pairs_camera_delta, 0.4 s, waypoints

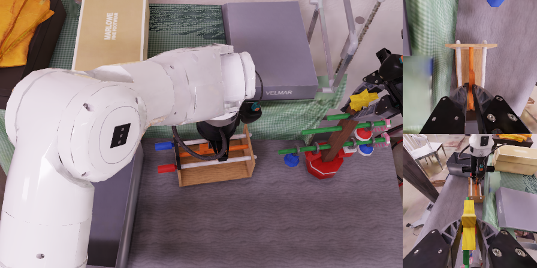R 281 -40 815, -63 44 64, -16 -88 45, 22. L 25 23 946, -1 44 90, 15 89 -44, 10. Camera 876, 0 -44 -90

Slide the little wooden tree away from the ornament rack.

R: position x=+1 y=+0 z=+0 rotation rx=+0.2 ry=+0.0 rz=+0.0 grip=-22 | L: position x=+0 y=+0 z=+2 rotation rx=+0.5 ry=-0.3 rz=-0.4 grip=-10
